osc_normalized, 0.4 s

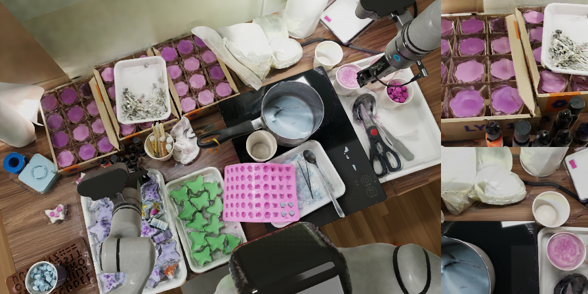R 329 -352 238, 9 0 -100, 0 -100 0, 19. L 375 201 53, 61 -6 -79, -8 -100 1, 19. Camera 133 59 1008, 22 -9 -97, -37 -93 0

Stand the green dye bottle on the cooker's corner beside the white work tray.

[0.000, 0.000, 0.000, 0.000, 0.000, 0.000, 0.38, -0.004, 0.000, 0.012, -0.005, -0.003, 0.002, 0.91]
